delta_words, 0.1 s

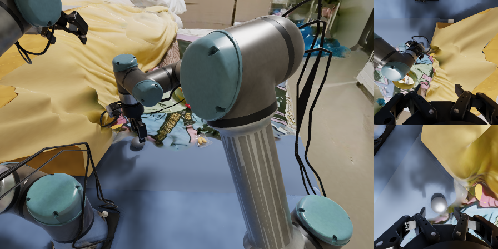R -188 682 680, 0 100 -1, -52 1 86, 76. L -338 312 692, 5 88 48, -100 2 7, 88. Camera 735, 0 68 73, 100 0 0

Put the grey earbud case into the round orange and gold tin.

R left 2 down 8 tipaway 0
